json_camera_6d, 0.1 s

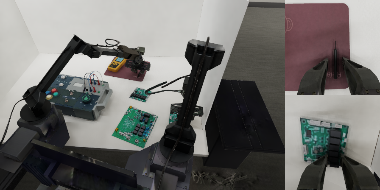R 206 129 986, 1 64 77, 99 9 -9, 23. L -19 -145 1249, 11 34 93, 96 21 -19, 31. Camera 819, 0 -69 -72
{"right": {"position": [0.206, 0.129, 0.986], "rotation": [0.128, -0.761, 0.636, 0.992, 0.094, -0.087], "gripper": 0.023}, "left": {"position": [-0.019, -0.145, 1.249], "rotation": [0.258, -0.918, 0.302, 0.960, 0.206, -0.191], "gripper": 0.031}}

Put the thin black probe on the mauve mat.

{"right": {"position": [0.204, 0.123, 0.979], "rotation": [0.224, -0.749, 0.624, 0.975, 0.163, -0.154], "gripper": 0.005}, "left": {"position": [-0.020, -0.153, 1.240], "rotation": [0.260, -0.915, 0.308, 0.959, 0.208, -0.190], "gripper": 0.031}}
